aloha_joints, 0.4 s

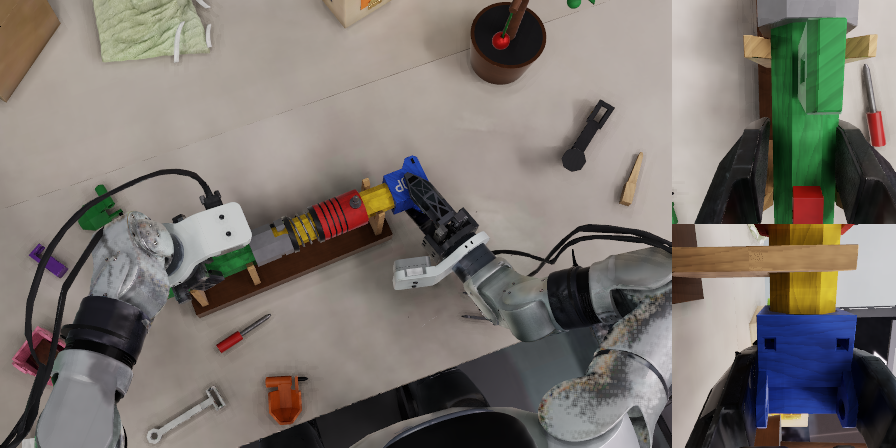R joints -47 -58 97 -19 2 42 -56, 330 -123 86, 95 32 -1, 1 0 100, 40. L joints -82 61 -88 13 -39 27 -61, 314 130 85, 2 -33 -95, -100 -7 0, 30. Camera 66 65 940, 28 -10 -96, -33 -94 0
[-1.439, 1.066, -1.536, 0.225, -0.673, 0.469, -1.067, 0.38, -0.824, -1.010, 1.691, -0.336, 0.036, 0.734, -0.970, 0.51]

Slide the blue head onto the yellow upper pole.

[-1.441, 1.066, -1.536, 0.213, -0.674, 0.473, -1.062, 0.00, -0.826, -0.985, 1.689, -0.354, 0.040, 0.777, -0.970, 0.47]
